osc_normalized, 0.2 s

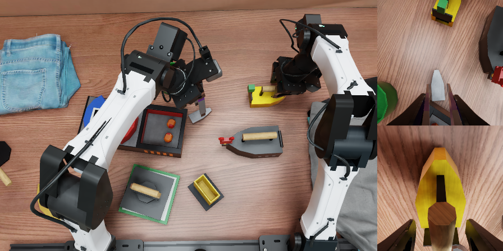R 436 -230 69, -2 27 -96, -100 -2 2, 47. L 380 -3 173, 18 -53 -83, -93 -37 4, 26. Camera 25 31 893, 34 -1 -94, -3 -100 0

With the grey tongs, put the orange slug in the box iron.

[0.008, -0.001, 0.062, -0.046, -0.005, 0.031, -0.04, 0.000, 0.000, 0.000, 0.000, 0.000, 0.000, 0.46]
